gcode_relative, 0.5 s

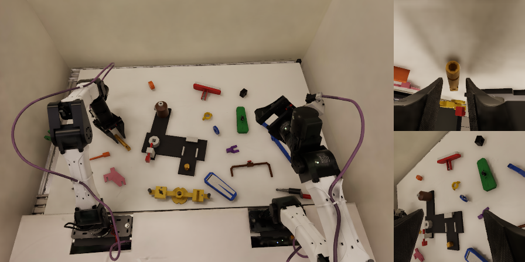R 261 -259 277, 91 5 -41, -24 -75 -62, 82. L 354 291 20, -26 -13 -96, 70 -71 -9, 32. Camera -169 -24 945, 51 -1 -86, -4 -100 -1

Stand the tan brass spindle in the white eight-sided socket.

T2 G91 G1 X0.0 Y-0.4 Z0.3 A-0.1 B0.2 C0.2 S31.7
